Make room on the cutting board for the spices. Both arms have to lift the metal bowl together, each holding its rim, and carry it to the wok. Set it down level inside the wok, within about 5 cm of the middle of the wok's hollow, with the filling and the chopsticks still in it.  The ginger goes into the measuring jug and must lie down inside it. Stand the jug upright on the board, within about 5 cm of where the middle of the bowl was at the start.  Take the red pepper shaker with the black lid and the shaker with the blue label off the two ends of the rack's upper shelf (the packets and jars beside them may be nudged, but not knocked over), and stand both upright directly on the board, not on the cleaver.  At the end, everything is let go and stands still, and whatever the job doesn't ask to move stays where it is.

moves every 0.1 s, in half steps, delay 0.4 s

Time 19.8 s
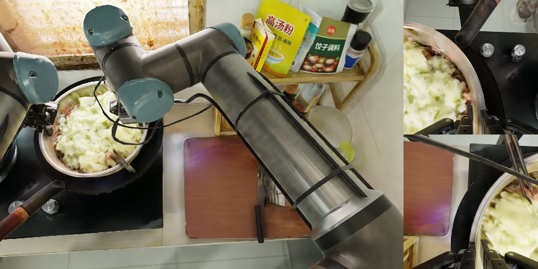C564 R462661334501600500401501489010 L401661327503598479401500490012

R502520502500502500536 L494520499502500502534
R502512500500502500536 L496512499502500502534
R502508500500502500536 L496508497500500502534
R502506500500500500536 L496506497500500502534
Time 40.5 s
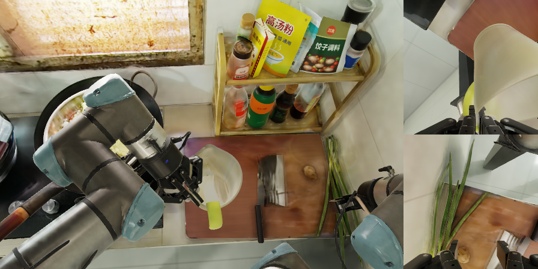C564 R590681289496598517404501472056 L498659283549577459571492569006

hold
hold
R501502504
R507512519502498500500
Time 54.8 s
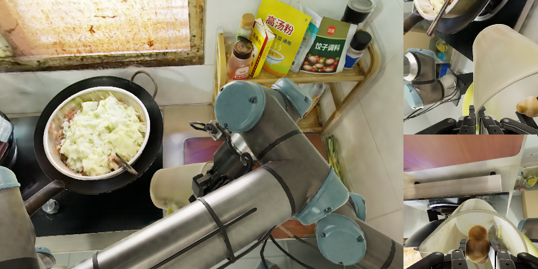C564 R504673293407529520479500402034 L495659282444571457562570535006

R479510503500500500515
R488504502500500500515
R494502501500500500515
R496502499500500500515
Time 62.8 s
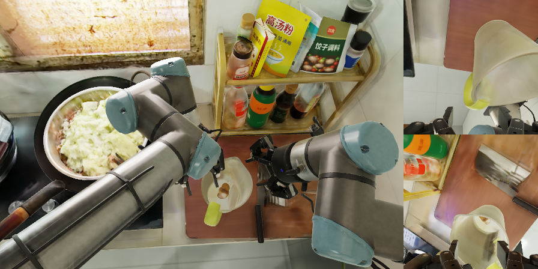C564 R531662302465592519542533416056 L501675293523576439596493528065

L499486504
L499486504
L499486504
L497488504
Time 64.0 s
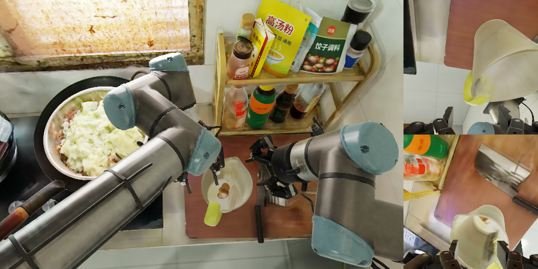C564 R531662302465592519542533416056 L501672294523576439596493528065

hold
R505500505502498498500
R517498521508494491500
R537494545517490485500
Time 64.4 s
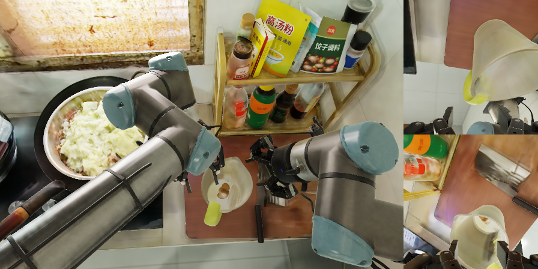C564 R531662302465592519542533416056 L501671294524576440596492528065

R560488575527484474500
R586480604537480462500
R609468632545476451500
R630456652550472442500
R646442667554472432500
R657428675555472426500
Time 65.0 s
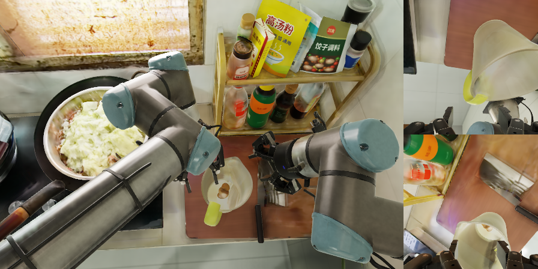C564 R534662306470592523547536419056 L501671294524576440596492528065

R665416674554474420500
R666404668552478418500
R664396656551482415500
R657392638546486419500
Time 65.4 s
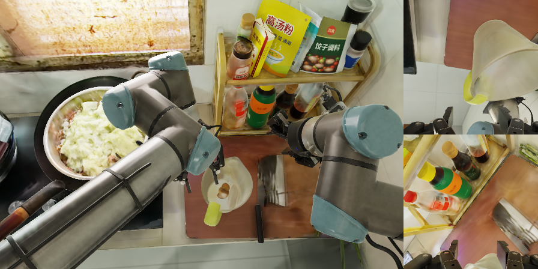C564 R549657323487591539564538433056 L501671294524576440596492528065

R646392618542492422500
R632398597536496429500
R613408576529498438500
R592422558523500449500
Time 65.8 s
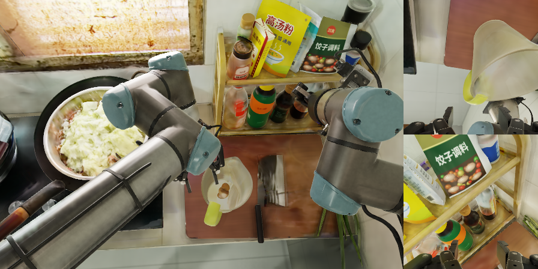C564 R568647344511580559581527448056 L501671294524576440596492528065

R566442540517502462500
R545462524510502475500
R526476515506502487500
R515486507503502492500
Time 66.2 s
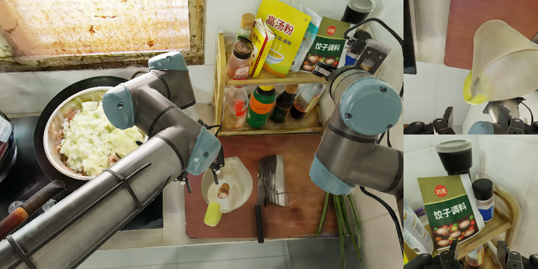C564 R584635356531564571588509453056 L501671294524576440596492528065

R508492503
R506494503
R504496503
hold
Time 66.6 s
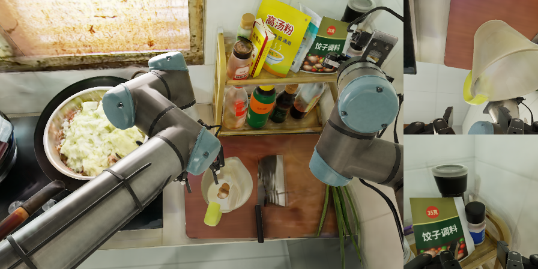C564 R590630360539555574588501453056 L501671294524576440596492528065

hold
hold
hold
hold
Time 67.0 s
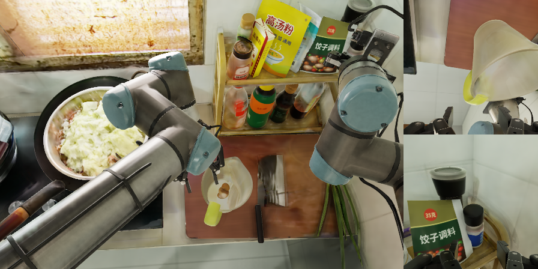C564 R591629360540555574588500453056 L501671294524576440596492528065

L501500506506502499500
L504498527519512495500
L510494559540524491500
L519484601565540487500
L533464643590552485500
L546436682610560484500
L559398713624564487500
L566356730634562488500
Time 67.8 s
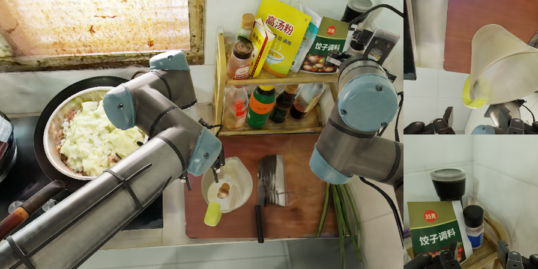C564 R591629361540554574588500453056 L501672297522580444597489523065

L554374682605546491500
L555346676602540495500
L550326663598532496500
L545310652598528498500
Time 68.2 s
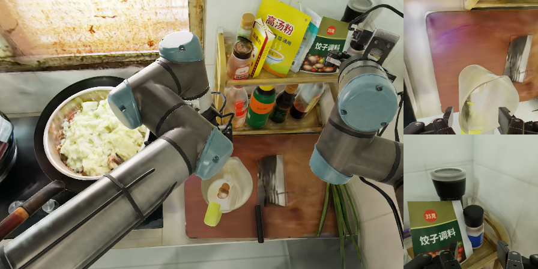C564 R591629361540554574588500453056 L506667317518595477598480492065

L538312632587522499500
L528342600569516500500
L518388564547508500500
L508430536529504499500
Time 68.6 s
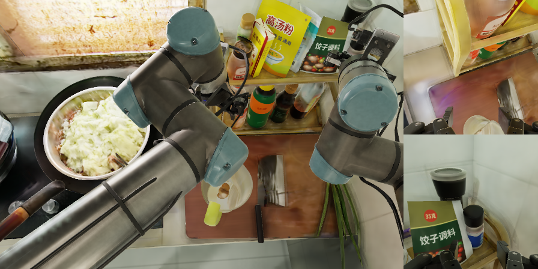C564 R591629361540554574588500453056 L513650339520596517593487466065

L503460519514502498500
L501478508508502499500
L501486504
L500490502
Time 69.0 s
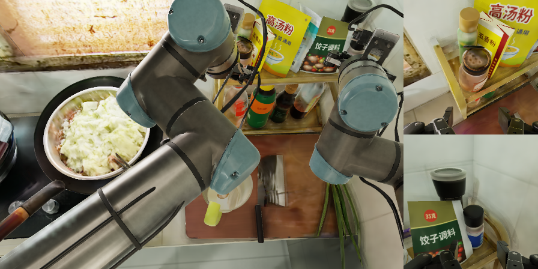C564 R591629361540554574588500453056 L517631352523587543590498457065

L500492502
L500496500
hold
hold
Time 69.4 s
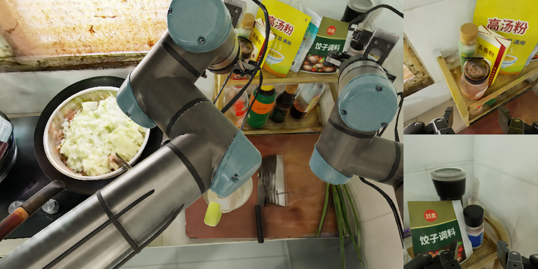C564 R591629361540555574588500453056 L517628354523585547590500456065

hold
hold
hold
R505502509 L505504509
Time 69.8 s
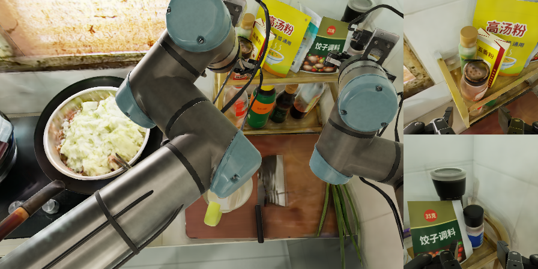C564 R591629361540554574588500453056 L517627354523585548590500456065

R509504518 L511506518
R512506526 L516508527
R517506533 L519510534
R518506538 L520510536
R520506540 L520512538
R520506540 L520512540
R520504540 L520512540
R520504540 L520512540
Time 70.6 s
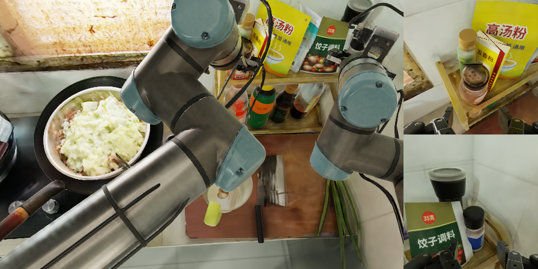C564 R592630363540555574588500453056 L519628356523585548590500456065

R520504540 L520512540
R522504540 L518512540
R522504540 L517514541
R522504540 L518516540
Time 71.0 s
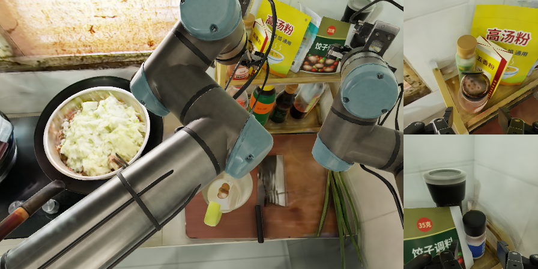C564 R594631368540555574588500453056 L521629361523585548590500456065

R522502540 L518518540
R522502540 L518520540
R520502540 L516520537
R517502531 L513516531
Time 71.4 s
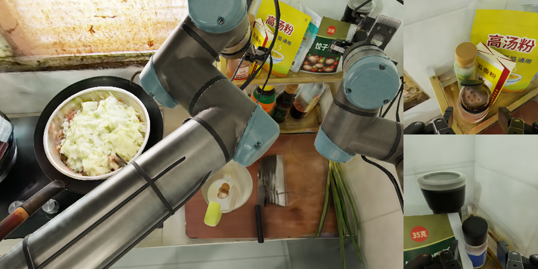C564 R597632372540555574588500453056 L523630365523585548590500456065

R512500522500498500460 L508512522498500500460
R508500514500498500460 L504508513498500500460
R505500509500500500460 L501506508500500500460
R501500504 L499506504
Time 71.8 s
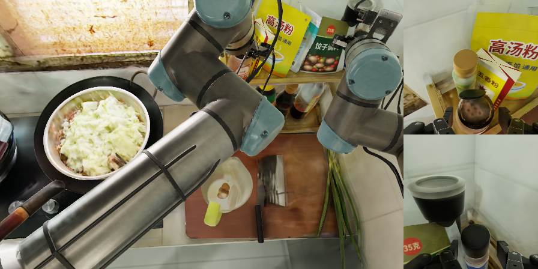C564 R599632377540555574588500453056 L526632370523585548590500456065

R501500504500500500460 L499504504500500500460
R500500502500500500460 L500504502500500500460
R500500502500500500460 L498504502500498500460
R500500500500500500460 L498504500500498500460
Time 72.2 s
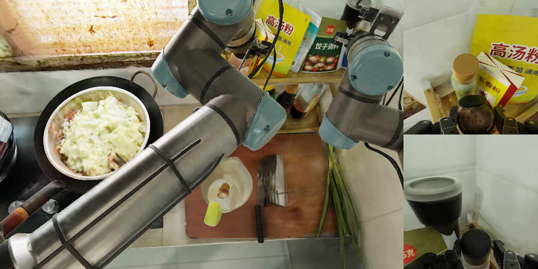C564 R600632379539555574588500453046 L527633371524585547590500456050

R498500500 L498504500
L498504500
L498504498
L498504498
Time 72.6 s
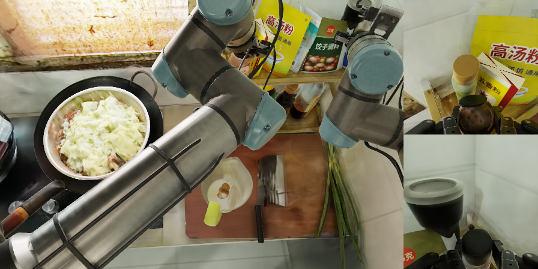C564 R600632379540555574588500453044 L527633372524585548590500456047

R500490498 L498494498
R500480498 L499484496
R500470498 L499474496
R499460496 L501464496
R499456496 L503456496
R499456496 L503452496
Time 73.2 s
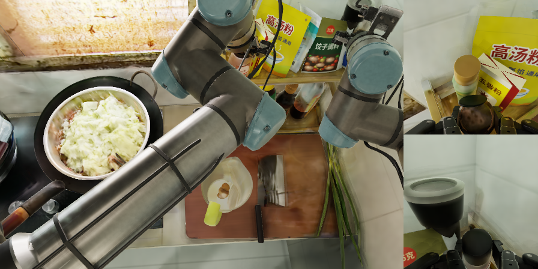C564 R600632379540555574588500453044 L526633372524584548590500456047

R499456496 L503452496
R499456496 L503450496
R498464498 L503460496
R500474498 L503470496
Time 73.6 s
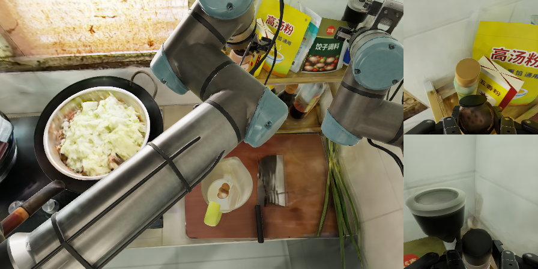C564 R600628379540555574588500453044 L526630372523585548590500456047

R500484498 L503480496
R500490500 L503488496
R500494500 L502492498
R500496500 L500494498
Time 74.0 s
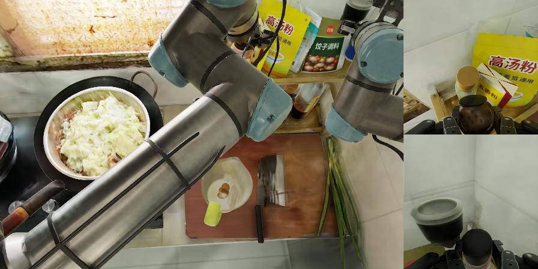C564 R600624378540555574588500453044 L526625372523585548590500456047

hold
hold
hold
hold
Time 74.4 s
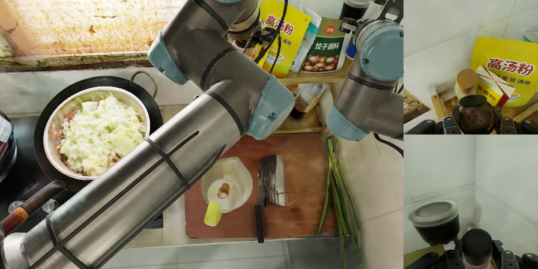C564 R600623378540555574588500453044 L527624371523585548590500456047

hold
L500504500
L500504500
hold
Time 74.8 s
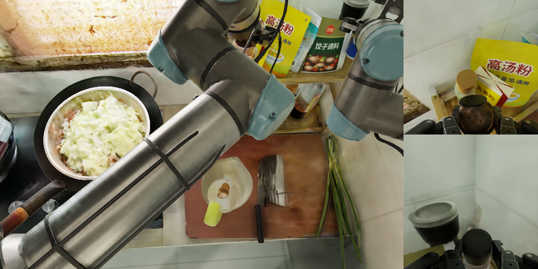C564 R600622378540555574588500453044 L526623371523585548590500456047

hold
hold
hold
R496500487 L502500490
R492500476 L502500478
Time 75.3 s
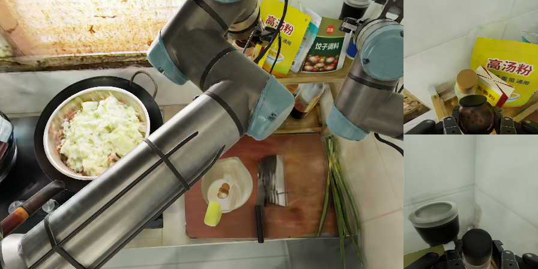C564 R600622378540555574588500453044 L526623371523585548590500456047

R490500466 L504500466
R487500459 L505498458
R485502455 L506498454
R485502455 L506496454
R485502455 L506496454
R486502453 L504496454
R484502453 L504498454
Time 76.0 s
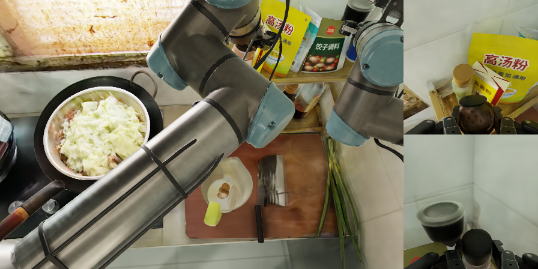C564 R599622375540554574588500453044 L527623368523585548590500456047

R484502453 L504498452
R484502453 L506498452
R486502453 L506498454
R486502453 L506498454
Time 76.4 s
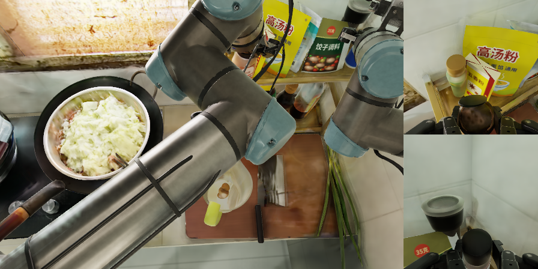C564 R597621369540554574588500453044 L527623362523585548590500456047

R486502453 L506498454
R486502453 L506502454
R486502453 L506504454
R485506455 L505512456
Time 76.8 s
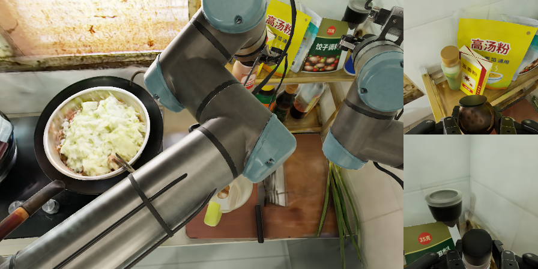C564 R595621364540554574588500453044 L528623357523585548590500456047

R485508455 L505516458
R485516457 L506524465
R487520457 L505530468
R488528462 L506536475
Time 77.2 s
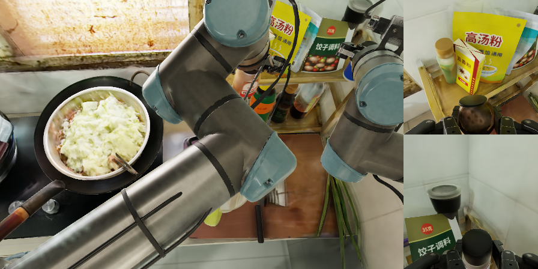C564 R593621358540554574588500453044 L529623351523585548590500456047

R490534466 L505538481
R491538472 L506542487
R493544479 L506544491
R494546485 L505544495
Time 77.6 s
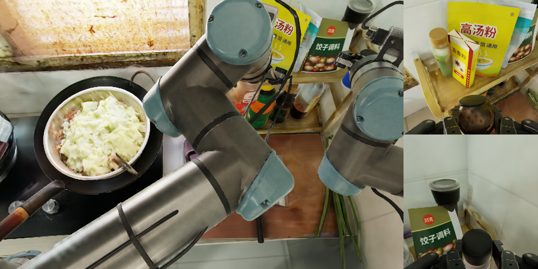C564 R591622353540554574588500453044 L529626347523585548590500456047

R496550489 L505546495
R497550491 L505546497
R497552493 L505548497
R499554494 L507550497
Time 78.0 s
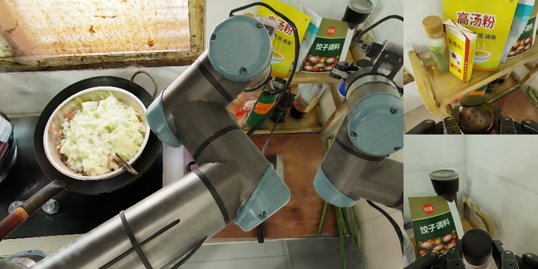C564 R590626350540554574588500453044 L530631345523585548590500456047

R499552494 L507548497
R499552494 L507548497
R499552496 L506548499
R499552496 L506550499
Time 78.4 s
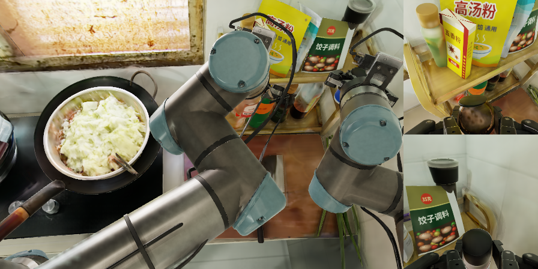C564 R590632349540554574588500453044 L530636345523585548590500456047

R499552496 L506550499
R497554495 L506550499
R497552495 L504548499
R497552493 L504548499
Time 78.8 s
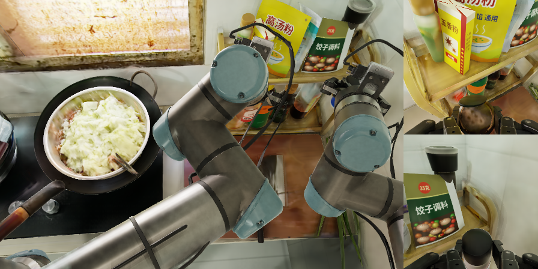C564 R590638348540554574588500453044 L531642344523585548590500456047

R497552493 L504548499
R497552493 L506550499
R499552496 L506550499
R499552496 L506550499
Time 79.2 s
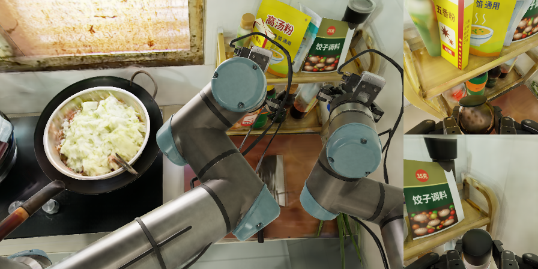C564 R589644347540554574588500453044 L532648344523585548590500456047

R499552496 L506548499
R497552495 L506548499
R497552495 L506548499
R497552495 L506550499
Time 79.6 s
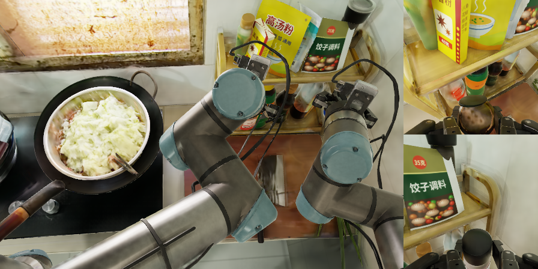C564 R589649347540554574588500453044 L532653344523585548590500456047

R497552495 L506548501
R497552495 L506550501
R497552495 L506550501
R497552495 L506550501
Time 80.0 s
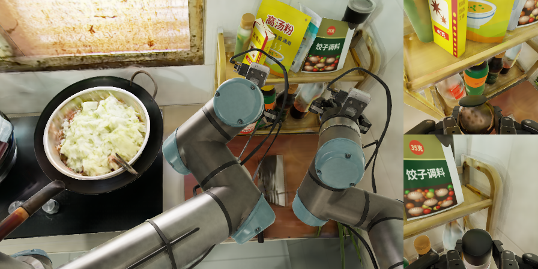C564 R589655346540554574588500453044 L533658344523585548590500456047

R497552495 L506548501
R497552495 L506548501
R497552495 L506548501
R497552495 L506550501
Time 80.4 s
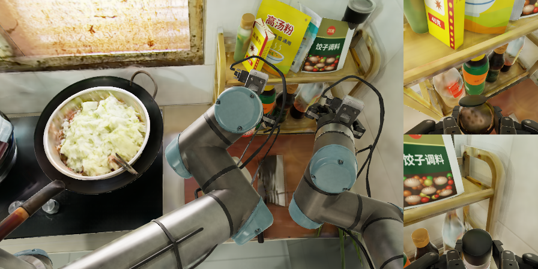C564 R589661346540554574588500453044 L533664344523585548590500456047

R497552495 L506550501
R497552495 L506550501
R497552495 L506548501
R497552495 L506548501
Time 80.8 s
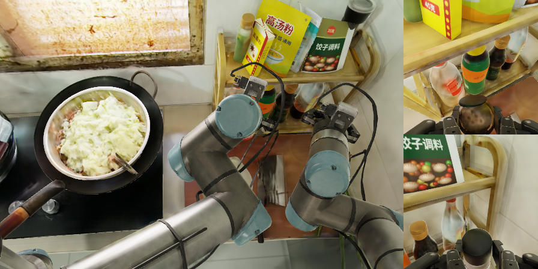C564 R588667346540554574588500453044 L534669344523585548590500456047

R497552493 L506548501
R497552493 L506550503
R497552493 L506550503
R497552495 L506550503
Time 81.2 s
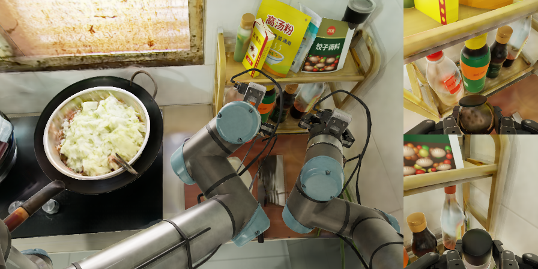C564 R588673345540554574588500453044 L534675344523585548590500456047

R497550495 L506548501
R497552495 L506548501
R497552495 L506550501
R497552495 L506550501
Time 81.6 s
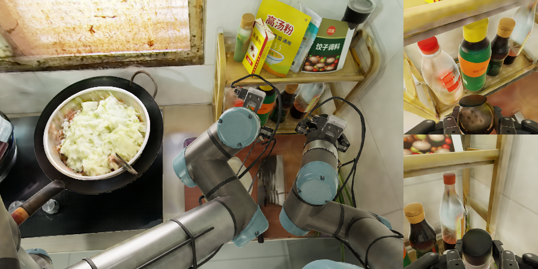C564 R588678345540554574588500453044 L535680345524585548590500456047

R497552495 L506550501
R497552495 L506550501
R497550495 L506548501
R497550495 L504548501
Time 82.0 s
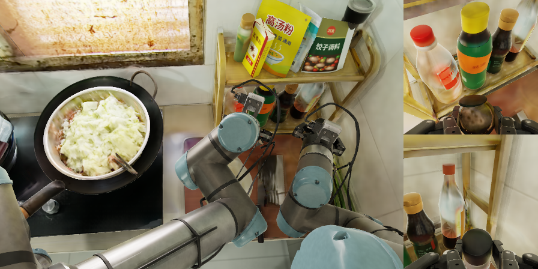C564 R587684344540554574588500453044 L536686345523585548590500456047

R499550496 L504548501
R499552496 L502548500
R499552496 L502550500
R498544498 L502542500
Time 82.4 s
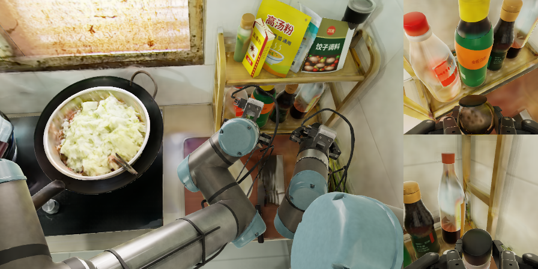C564 R587690344540554574588500453044 L536692345523585548590500456047

R498536498 L502536500
R498530498 L502528500
R500524498 L500524500
R500518498500500502524 L500518500500502502521
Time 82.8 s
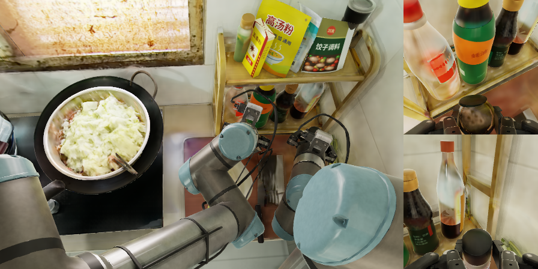C564 R587696344540554574588500453044 L537697345523585548590500456047

R500512498500500502524 L500512500500502502521
R500508498500500502524 L500508500500502502521
R500506498500500500524 L500506500500500500521
R500504498500500500524 L500504500498500500520
